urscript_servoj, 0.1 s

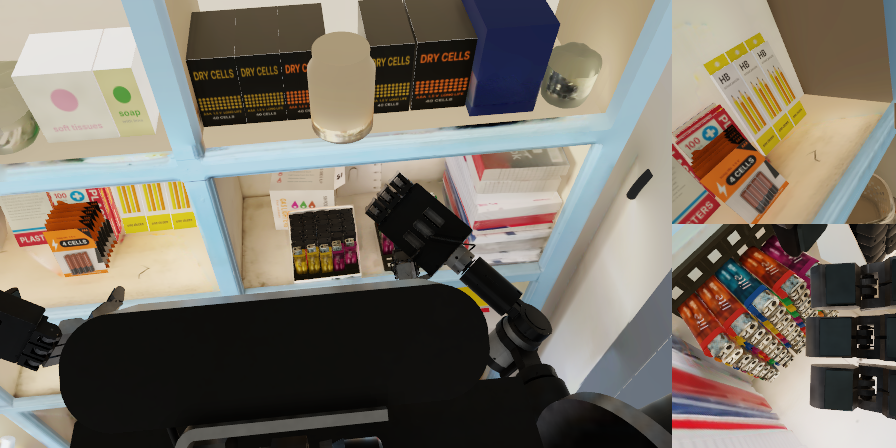R joints 99 -88 -71 -71 111 47 -155, 525 -175 102, 52 -21 -83, -85 -7 -52, 14, tips -110 -71 126, -91 -89 119, -68 -107 120, -46 -126 114. L joints -84 -42 -143 92 -99 -136 -27, 422 439 151, 94 -3 -35, -3 -100 1, 114, tips -112 41 144, -161 174 130, -136 197 129, -109 216 121. Camera -121 -19 950, 63 -4 -78, -9 -100 -2
servoj([1.7196, -1.5386, -1.2432, -1.2448, 1.9397, 0.8189, -2.7097]) # right
rq_move(223) # right
set_thumb([-0.110, -0.071, 0.126]) # right
set_index([-0.091, -0.089, 0.119]) # right
set_middle([-0.068, -0.107, 0.120]) # right
set_ring([-0.046, -0.126, 0.114]) # right
servoj([-1.4640, -0.7382, -2.4900, 1.6062, -1.7343, -2.3775, -0.4627]) # left
rq_move(0) # left
set_thumb([-0.112, 0.041, 0.144]) # left
set_index([-0.161, 0.174, 0.130]) # left
set_middle([-0.136, 0.197, 0.129]) # left
set_ring([-0.109, 0.216, 0.121]) # left

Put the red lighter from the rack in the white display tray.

servoj([1.7469, -1.5299, -1.2284, -1.2118, 1.9534, 0.8260, -2.7217]) # right
rq_move(225) # right
set_middle([-0.068, -0.107, 0.121]) # right
set_middle([-0.135, 0.196, 0.130]) # left
set_ring([-0.109, 0.215, 0.122]) # left
